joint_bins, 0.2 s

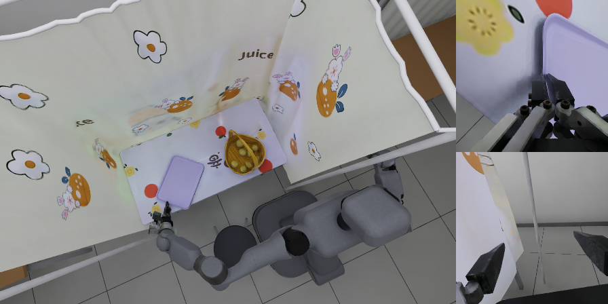R joints -98 64 74 135 40 -34 -24, 418 -328 233, 93 26 -26, 27 -96 0, 88. L joints 135 2 -62 -54 -140 32 21, 413 758 18, 69 -5 -73, 59 -53 60, 6. Camera 233 404 1470, 22 -8 -97, -40 -92 -1

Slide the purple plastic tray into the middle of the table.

128 128 128 128 128 128 128 255 118 122 120 107 129 123 104 0
